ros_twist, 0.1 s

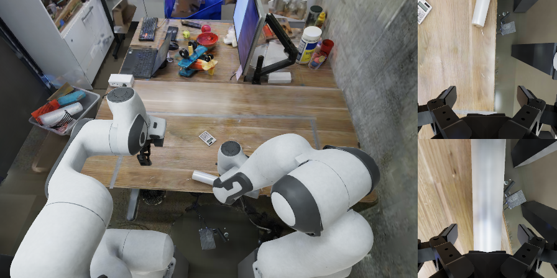R 338 -44 54, 2 -1 -100, -97 26 -2, 85. L 338 254 312, 2 -2 -100, -100 0 -2, 85. Camera -80 8 1090, 53 3 -85, 5 -100 -1

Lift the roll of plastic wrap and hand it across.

right_twist: {linear: {x: 0.003, y: -0.005, z: -0.078}, angular: {x: 0.00, y: 0.00, z: 0.00}}
right_gripper: {position: 0.085}
left_twist: {linear: {x: 0.000, y: 0.000, z: 0.000}, angular: {x: 0.00, y: 0.00, z: 0.00}}
left_gripper: {position: 0.085}
